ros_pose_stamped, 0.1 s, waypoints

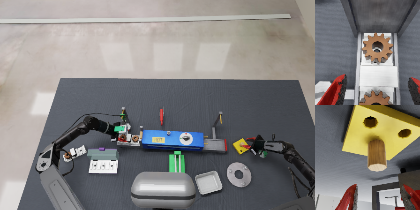R 446 -490 78, 37 44 -82, -77 64 -1, 42. L 483 206 127, -2 -63 -78, -100 8 -3, 57. Camera 62 -3 1261, 48 2 -88, -1 -100 -2
right_pose: {position: {x: 0.4456, y: -0.4903, z: 0.0785}, orientation: {x: -0.406, y: 0.862, z: 0.126, w: 0.274}}
right_gripper: {position: 0.0419}
left_pose: {position: {x: 0.4833, y: 0.2061, z: 0.1272}, orientation: {x: 0.636, y: -0.695, z: 0.239, w: 0.235}}
left_gripper: {position: 0.0572}

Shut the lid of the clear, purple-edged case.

right_pose: {position: {x: 0.4451, y: -0.4900, z: 0.0778}, orientation: {x: -0.404, y: 0.864, z: 0.128, w: 0.272}}
right_gripper: {position: 0.0424}
left_pose: {position: {x: 0.4708, y: 0.2268, z: 0.1314}, orientation: {x: 0.728, y: -0.615, z: 0.219, w: 0.207}}
left_gripper: {position: 0.0577}
